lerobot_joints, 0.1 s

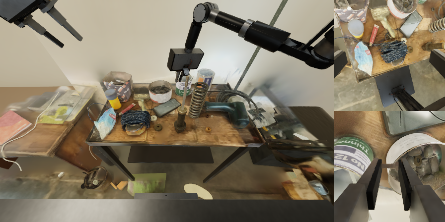R joints 15 90 -1 -44 103 87 -157, 692 -66 148, 12 18 -98, -38 92 12, 15. L joints -82 56 51 -98 -155 71 -24, 523 290 390, 29 -35 -89, -24 -93 29, 82. Torso joints 552. Base. Head 0 48. Camera 144 -2 496, 67 0 -74, 0 -100 0
{"right_j1.pos": 14.6, "right_j2.pos": 90.0, "right_j3.pos": -1.2, "right_j4.pos": -44.4, "right_j5.pos": 103.4, "right_j6.pos": 87.3, "right_j7.pos": -156.6, "right_grip.pos": 19, "left_j1.pos": -82.3, "left_j2.pos": 56.0, "left_j3.pos": 51.3, "left_j4.pos": -98.1, "left_j5.pos": -155.2, "left_j6.pos": 70.7, "left_j7.pos": -24.4, "left_grip.pos": 100, "t1.pos": 551.6, "forward.pos": 0.0, "left.pos": 0.0, "turn_left.pos": 0.0, "pan.pos": 0.0, "tilt.pos": 48.0}

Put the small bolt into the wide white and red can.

{"right_j1.pos": 13.0, "right_j2.pos": 95.1, "right_j3.pos": -2.2, "right_j4.pos": -42.3, "right_j5.pos": 100.1, "right_j6.pos": 81.5, "right_j7.pos": -151.9, "right_grip.pos": 12, "left_j1.pos": -82.3, "left_j2.pos": 56.0, "left_j3.pos": 51.3, "left_j4.pos": -98.1, "left_j5.pos": -155.2, "left_j6.pos": 70.7, "left_j7.pos": -24.4, "left_grip.pos": 100, "t1.pos": 551.6, "forward.pos": 0.0, "left.pos": 0.0, "turn_left.pos": 0.0, "pan.pos": 0.0, "tilt.pos": 48.0}
